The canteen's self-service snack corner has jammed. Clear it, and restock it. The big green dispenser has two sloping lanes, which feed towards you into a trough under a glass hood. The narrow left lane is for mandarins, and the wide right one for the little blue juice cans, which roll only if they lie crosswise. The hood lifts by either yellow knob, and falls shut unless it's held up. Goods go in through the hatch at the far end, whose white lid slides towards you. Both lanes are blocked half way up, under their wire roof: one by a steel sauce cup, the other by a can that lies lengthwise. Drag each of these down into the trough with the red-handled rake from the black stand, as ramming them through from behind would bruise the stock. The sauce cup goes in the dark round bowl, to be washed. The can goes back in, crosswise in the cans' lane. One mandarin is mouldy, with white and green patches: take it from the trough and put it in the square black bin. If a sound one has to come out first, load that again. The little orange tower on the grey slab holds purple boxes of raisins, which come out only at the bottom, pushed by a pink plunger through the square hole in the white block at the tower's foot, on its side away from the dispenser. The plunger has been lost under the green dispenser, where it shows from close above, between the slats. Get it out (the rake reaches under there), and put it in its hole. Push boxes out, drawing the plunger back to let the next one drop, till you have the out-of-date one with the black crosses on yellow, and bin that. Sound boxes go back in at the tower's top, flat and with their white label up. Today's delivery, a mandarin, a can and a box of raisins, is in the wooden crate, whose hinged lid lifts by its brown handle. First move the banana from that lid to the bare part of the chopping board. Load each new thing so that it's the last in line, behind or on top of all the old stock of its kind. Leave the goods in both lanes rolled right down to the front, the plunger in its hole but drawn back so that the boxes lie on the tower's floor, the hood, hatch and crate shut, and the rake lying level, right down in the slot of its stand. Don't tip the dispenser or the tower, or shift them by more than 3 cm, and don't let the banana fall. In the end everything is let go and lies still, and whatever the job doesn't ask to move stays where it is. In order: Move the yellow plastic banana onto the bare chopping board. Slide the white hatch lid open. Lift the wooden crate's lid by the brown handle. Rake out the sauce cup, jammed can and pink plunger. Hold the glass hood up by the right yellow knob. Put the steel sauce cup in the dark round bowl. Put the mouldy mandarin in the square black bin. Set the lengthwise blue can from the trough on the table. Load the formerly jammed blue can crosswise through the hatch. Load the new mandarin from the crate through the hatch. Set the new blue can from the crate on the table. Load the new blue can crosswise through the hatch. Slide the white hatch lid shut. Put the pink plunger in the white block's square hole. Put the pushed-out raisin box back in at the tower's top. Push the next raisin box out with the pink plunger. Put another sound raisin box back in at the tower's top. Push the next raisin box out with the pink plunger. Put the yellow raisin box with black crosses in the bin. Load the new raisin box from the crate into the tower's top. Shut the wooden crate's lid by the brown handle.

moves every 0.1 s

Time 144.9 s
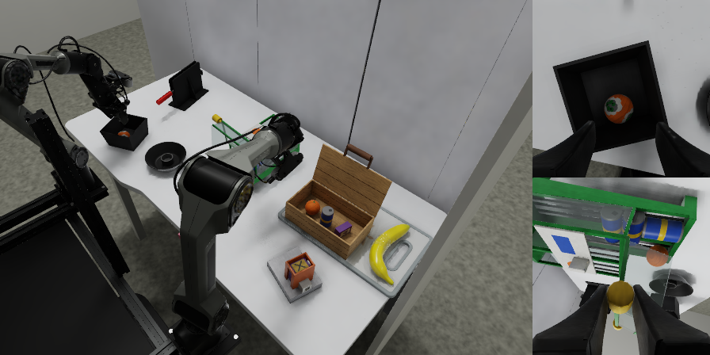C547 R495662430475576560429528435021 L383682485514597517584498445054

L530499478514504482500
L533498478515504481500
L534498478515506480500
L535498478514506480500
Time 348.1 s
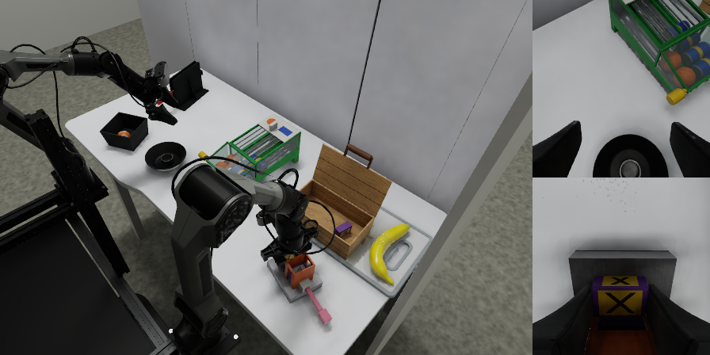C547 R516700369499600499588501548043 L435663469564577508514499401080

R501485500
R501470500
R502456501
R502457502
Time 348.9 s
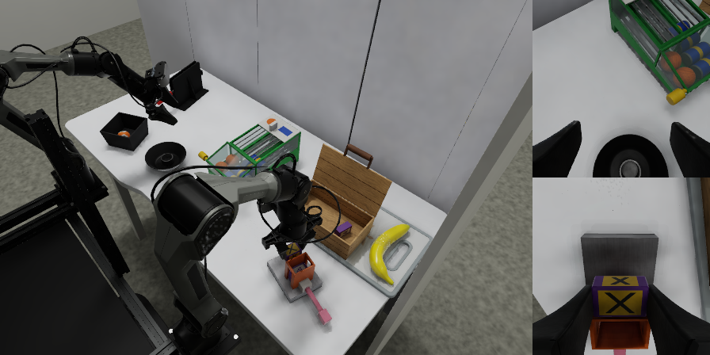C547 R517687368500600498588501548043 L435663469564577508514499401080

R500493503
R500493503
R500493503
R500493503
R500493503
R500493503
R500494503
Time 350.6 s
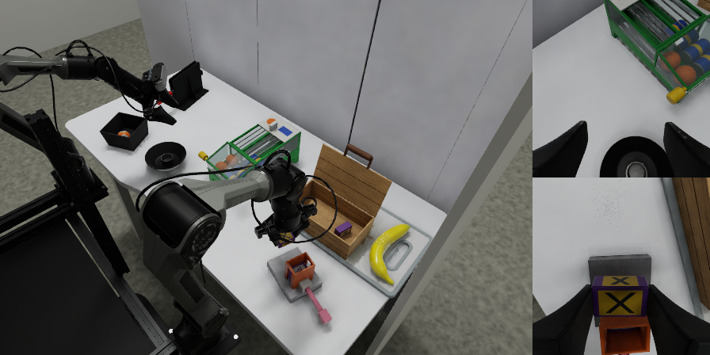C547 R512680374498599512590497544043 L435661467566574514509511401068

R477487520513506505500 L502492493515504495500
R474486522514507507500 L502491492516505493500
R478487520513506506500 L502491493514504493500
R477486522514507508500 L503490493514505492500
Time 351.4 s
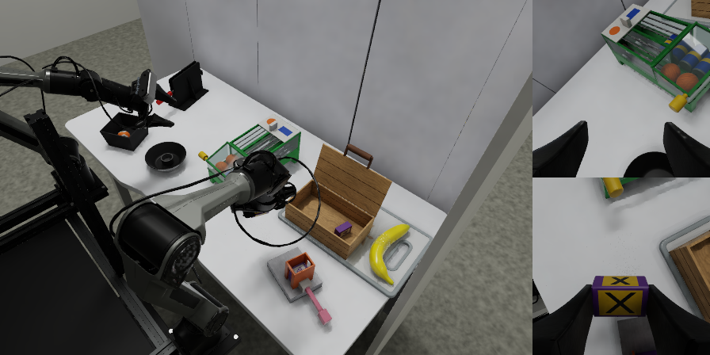C547 R496670387485590541594501534044 L435657462578558525501539408068

R477485522512506510500 L504488490511507489500
R476483524511506511500 L504487488511508489500
R475482525512506513500 L504486487511508487500
R477483523510505512500 L503487487510508488500
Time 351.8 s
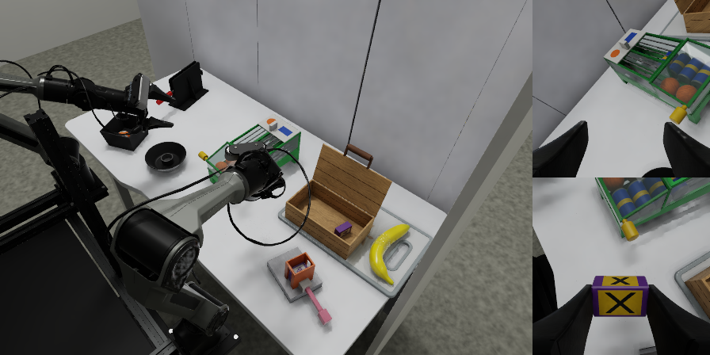C547 R489665394477583551595508530044 L436654459584547525499548412068

R477481525511505513500 L503486487510509488500
R476479527511505514500 L503485485510511487500
R479479526510505513500 L503486485508510488500
R478478527509505514500 L503485483507512488500
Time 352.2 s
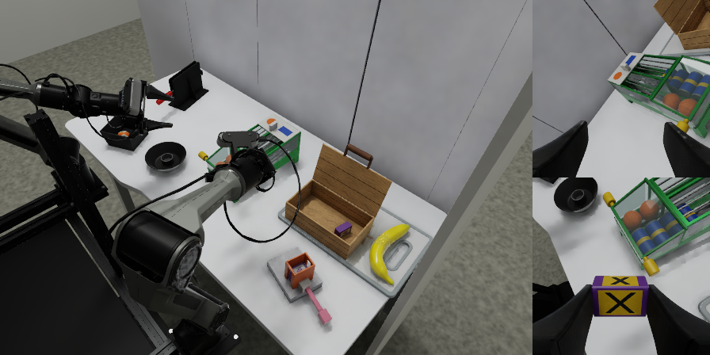C547 R480659401467573560594519529044 L437650455591534522498558418068

R476478528508504516500 L503485482506513488500
R479482526507504515500 L503486482505512489500
R478482527506503516500 L502487480504513490500
R477481528505503517500 L502486480504514491500
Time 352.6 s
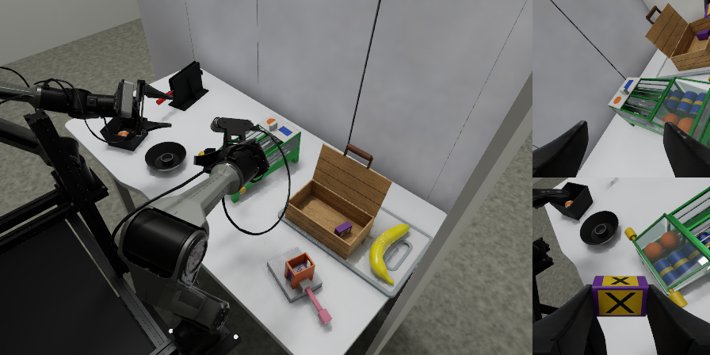C547 R471651409456560567590533529044 L438646450597521511495564424068

R479483526504503516500 L502487482502513492500
R478482527503503517500 L502488480502515494500
R476482528503503518500 L502489480501516495500
R478483526503503517500 L501490481501514497500
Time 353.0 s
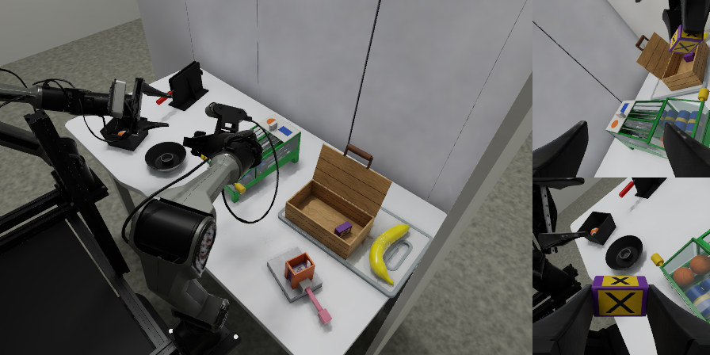C547 R463645417447548570583548530044 L439641445599513497488568428068

R480485524502503516500 L502489482501515498500
R483486522501503514500 L502490485500514500500
R485488520500502512500 L502491487500513500500
R488491517500502511500 L502493488499511501500
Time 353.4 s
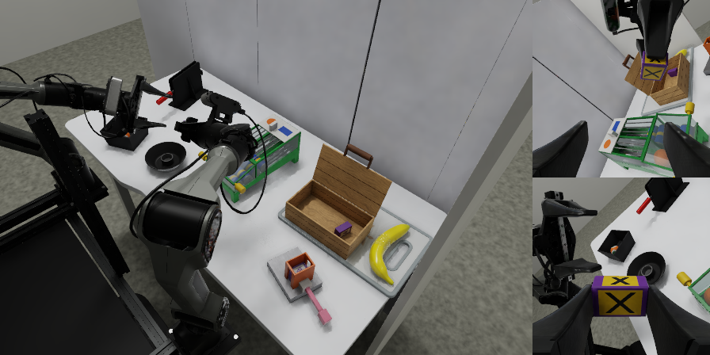C547 R456640423442538572575559530044 L439638440598513483479570431068

R492494514500502508500 L502495491499508501500
R494496512500502507500 L502495492499509502500
R494497511499502506500 L502495492499510502500
R495498510499502505500 L501495491499510503500
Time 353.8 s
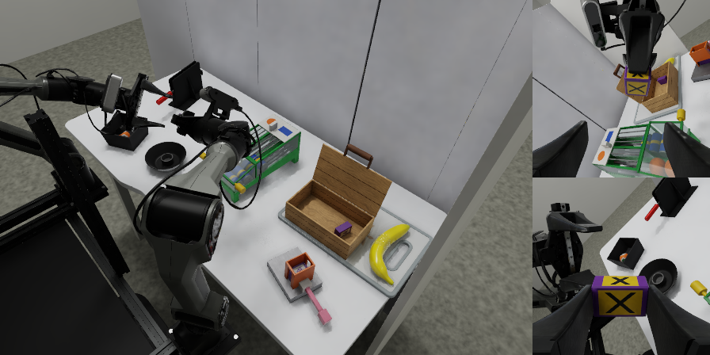C547 R454637426440533572571564530044 L440636437596514474472570434068

R495498510499502505500 L501496491499510503500
R497499509499502504500 L501496492499509503500
R498500507499501503500 L501497493499509503500
R500502506 L501497493499509504500
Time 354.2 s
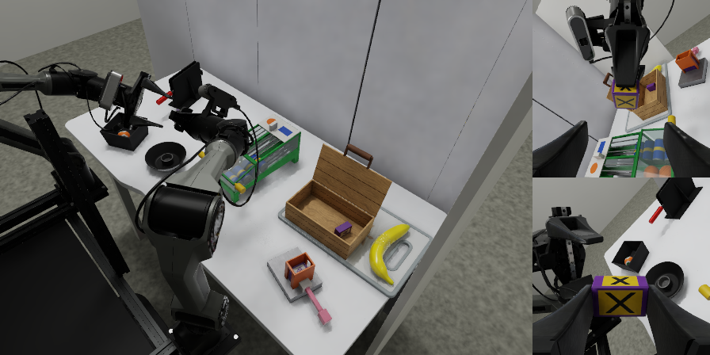C547 R452636427439531573569566530044 L440635435592517465464569438068

R501503505 L501498495499507503500
R501503504 L500499497499504502500
R501503503
R501503503
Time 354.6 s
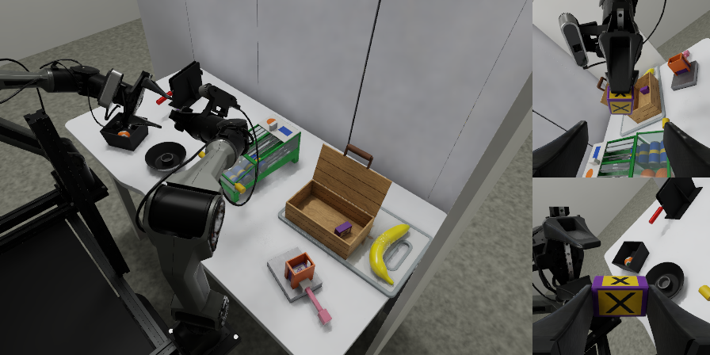C547 R452636427439531573569566530044 L440635434590519461460569440068

R501503503
R501503503
R501503503
R501502503
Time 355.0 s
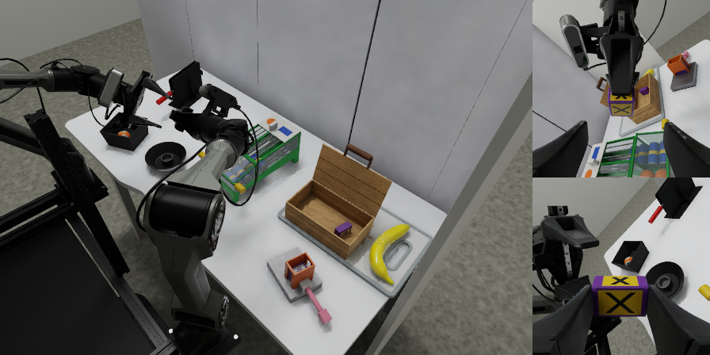C547 R452637428439531573569566529044 L440635434590519461459568439068

R500501502
hold
hold
L506500500500500500495
L511501499500499500495
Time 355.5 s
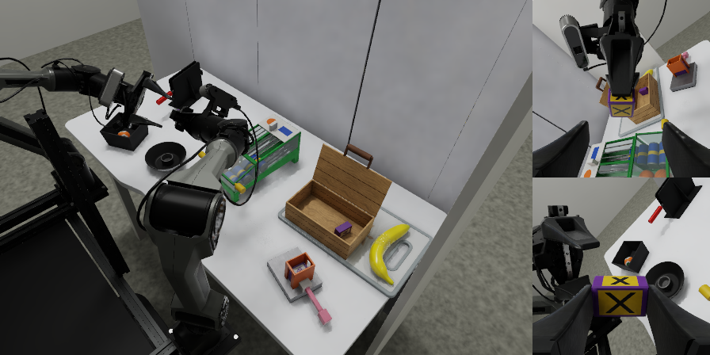C547 R452637428439531573569567529044 L440635434590519460459568439064

L519502496500498500492
L523502496500497499492
L522501498500497499492
L519502499500497499492
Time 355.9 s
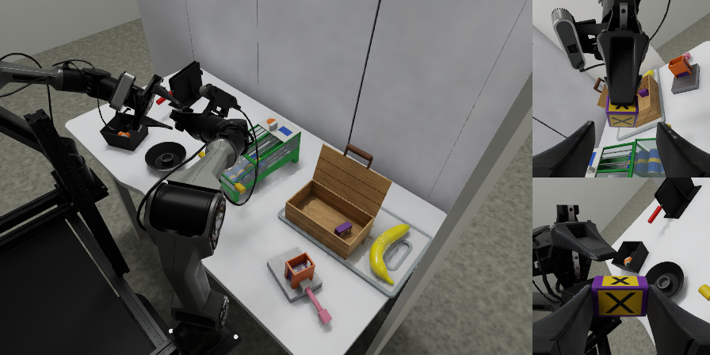C547 R452637428439531573569567528044 L447636432590519460458567438053

L516502498500498499492
L513501498501498499495
L511501498
L510501498
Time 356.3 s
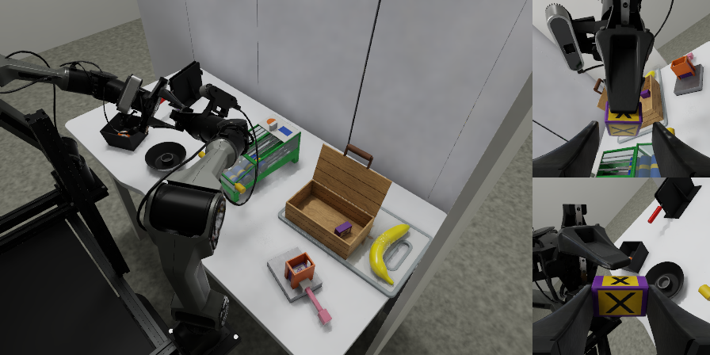C547 R452637428439531573569567528044 L451637430590519460459567438047

L510501498
L510501499
L508501499
L505501500
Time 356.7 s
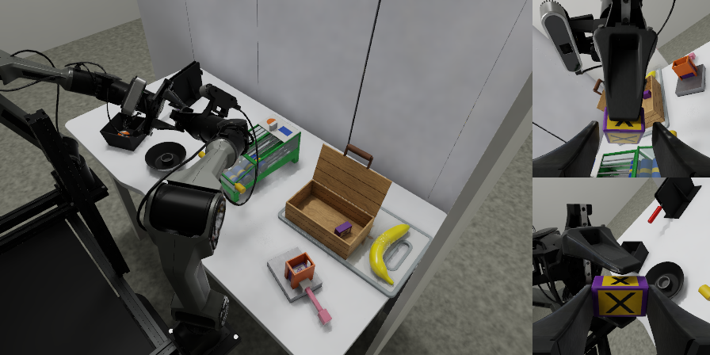C547 R452637428439531573569567528044 L453638430590519461459567438047

L503500501
L502500501
hold
L501500501501498500495
L501500501501498500495
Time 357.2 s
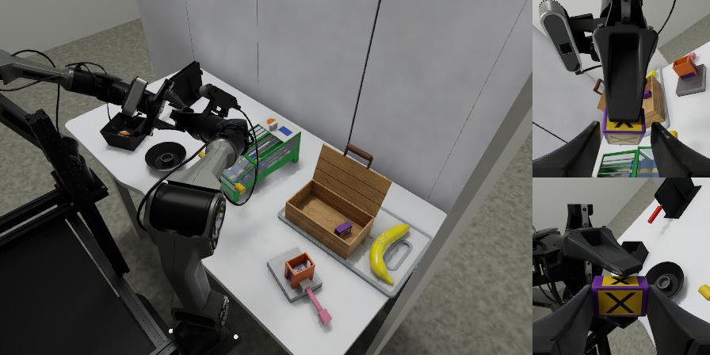C547 R452637428439531573569567528044 L454638430590519461459567438044

L501500501500498500492
L501499501500499500492
L501499501501499500492
L501499501501499500492
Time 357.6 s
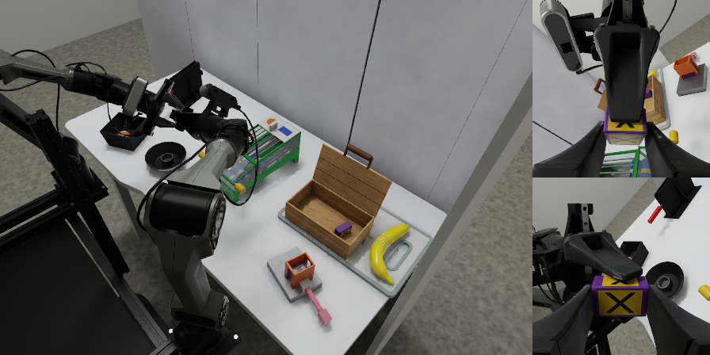C547 R452637428439531573569567528044 L454638430590519461459567438034

L501500501500499500492
L500501500500499500492
L500501500500499500492
L500501501501499500495
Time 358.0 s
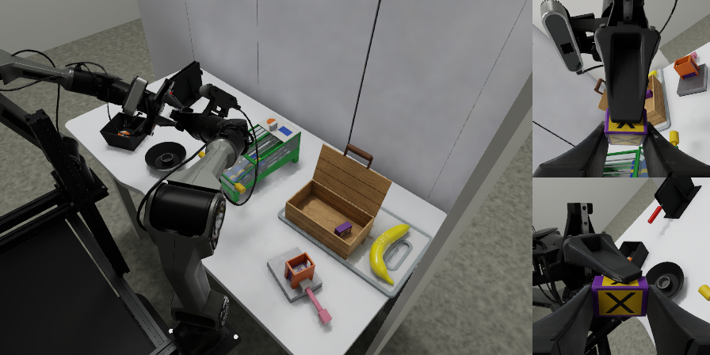C547 R452637428439531573569567528044 L454637430590519461459567438030

L500501501501499500495
L500501501500499500506
hold
hold
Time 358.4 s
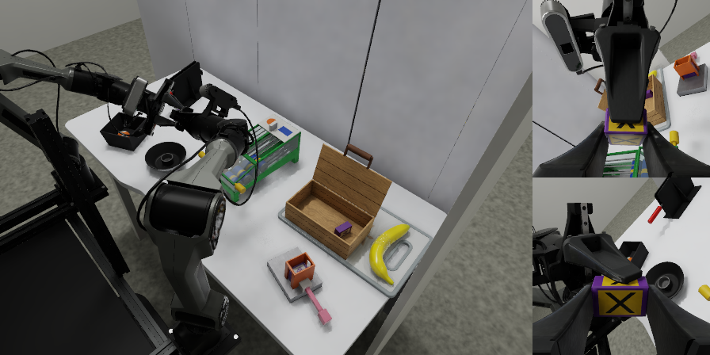C547 R452637428439531573569567528044 L454637430590519461459567438030

hold
R500500500500500500516
R500500500500500500516
R500500500500500500510
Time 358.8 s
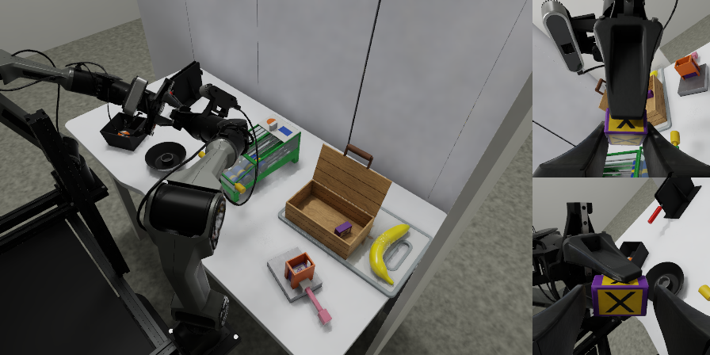C547 R452637428439531573569567528058 L454637430590519462460567438030

hold
hold
hold
hold
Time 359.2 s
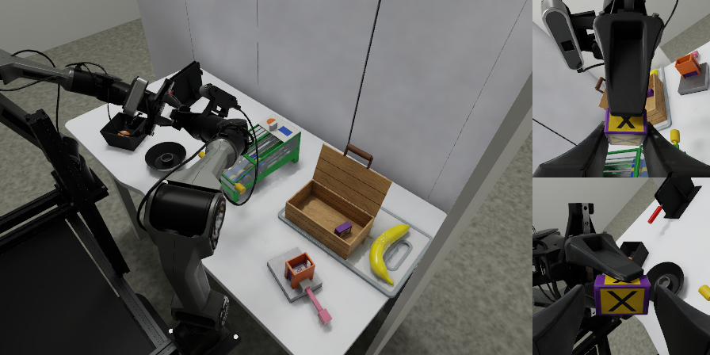C547 R452637428439531573569567528059 L454638430591519462460567438030

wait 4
R506498494500500500506
R511495487500500500506
R520493477499501500505 L497501503501497500500
R527493469498502499500 L495503506501495500500
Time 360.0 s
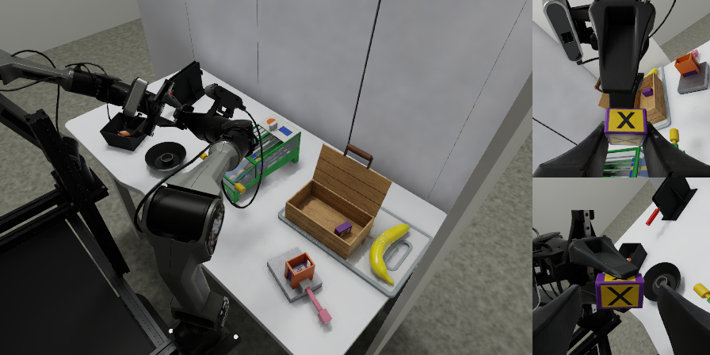C547 R457635425440531574569567527066 L453638430591520463460567437030

R523496470497501498500 L494503507501494500500
R525506475493504496500 L489506513501490500500
R530515479490507495500 L483509519502485500500
R526517484490507496500 L484509519502486499500
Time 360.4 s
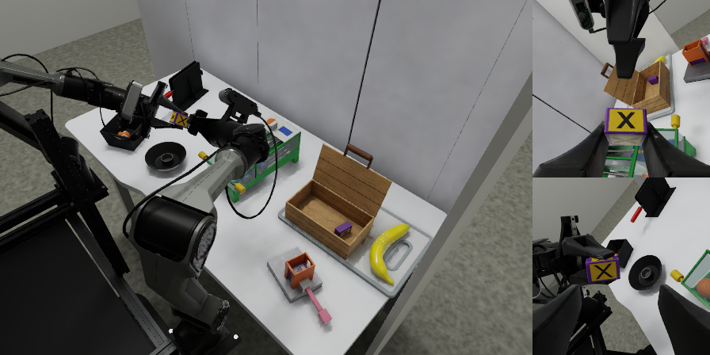C547 R465635419445536575572566521066 L450641433594520472466567434030

R529520486489509495500 L482510523502484500500
R532522487488511494500 L480511525502482500500
R529520488489510495500 L482509524502484501500
R533521488488512494500 L480511526502483502500
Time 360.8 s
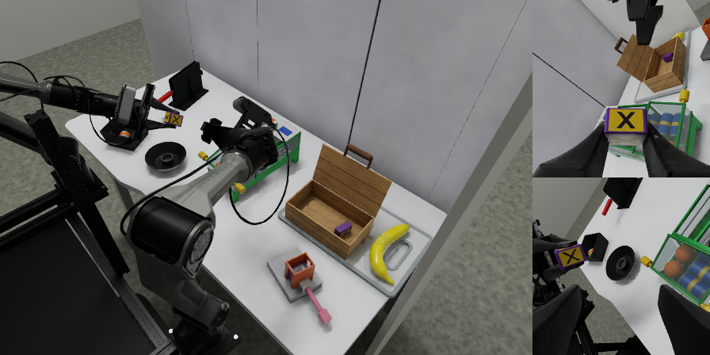C547 R475641416455549575576564503066 L443645441597522491478568430030

R536522488488513494500 L478512527502482502500
R533519489489512494500 L480511524502484502500
R535519490489512494500 L479513526501484503500
R538520490488513494500 L477513527500483503500
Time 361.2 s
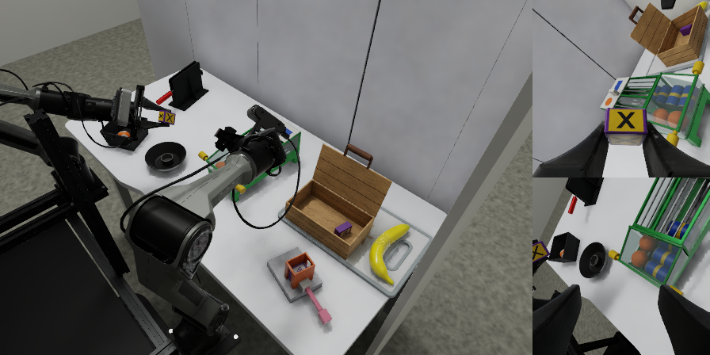C547 R485647413467561573579560486066 L436650448596526509489569428030

R535518491489512494500 L479512525500485503500
R537521491489512494500 L479513525500484504500
R539523490488513494500 L478514526499483505500
R537521491489512495500 L479513524499485505500
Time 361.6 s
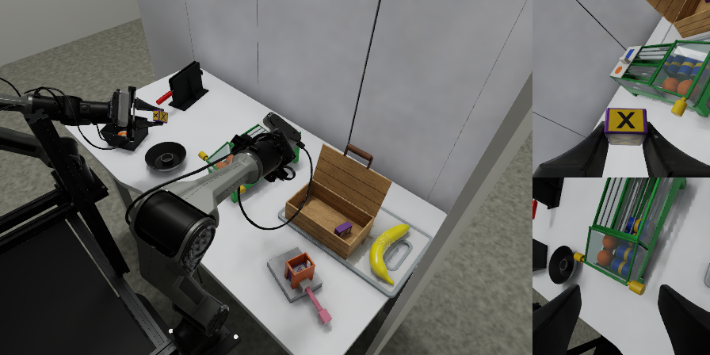C547 R495654410480571568579553468066 L429655456592531526498568426030

R539521490489513495500 L479513524498485506500
R541521490488513494500 L478512524497485506500
R539520490489512494500 L480511522497486505500
R540521490489512494500 L480510522496485505500
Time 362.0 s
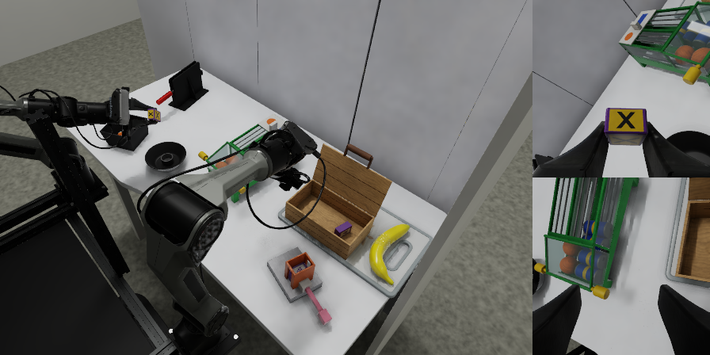C547 R506660408492579560576544452066 L422660463584538539505566425030

R541522489489512494500 L480510522495485506500
R540521489489512494500 L481510520495486506500
R541521489489512493500 L482508520494486505500
R543521489489512492500 L483505520494486504500
